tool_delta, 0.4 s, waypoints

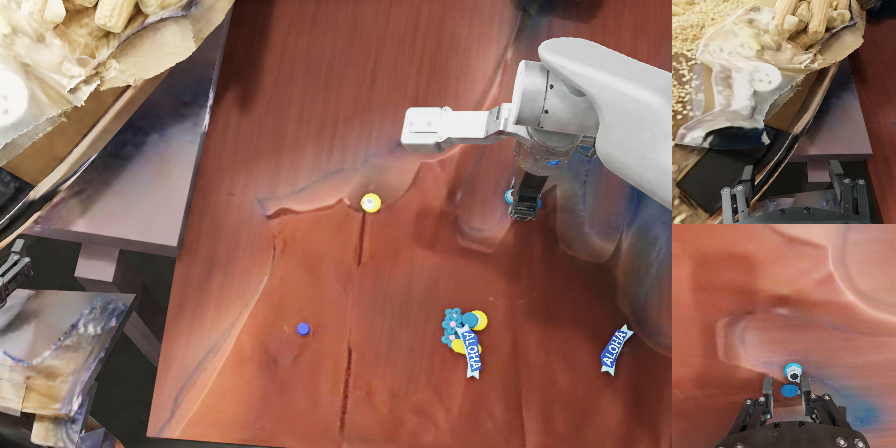R 208 1120 401, 1 100 0, 15 0 99, 25. L -339 950 284, 8 57 81, 99 1 -10, 70. Camera 1151, 0 95 31, 100 0 0

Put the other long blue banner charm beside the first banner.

R513402479501502564505
